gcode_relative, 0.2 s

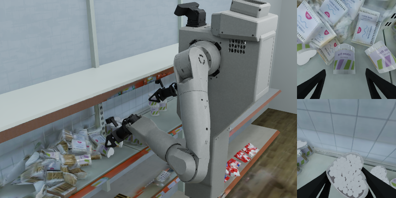R 512 -238 159, 88 20 -43, 23 -97 1, 50. L 421 262 80, 71 5 -70, 8 -100 0, 76. Camera -678 1473 913, 54 -77 -34, -81 -58 0

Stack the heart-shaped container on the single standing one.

T1 G91 G1 X4.0 Y-7.6 Z-0.5 A-0.1 B-0.1 C-0.9 S43.8
T2 G91 G1 X2.3 Y-1.5 Z-4.1 A0.0 B0.0 C0.0 S77.2
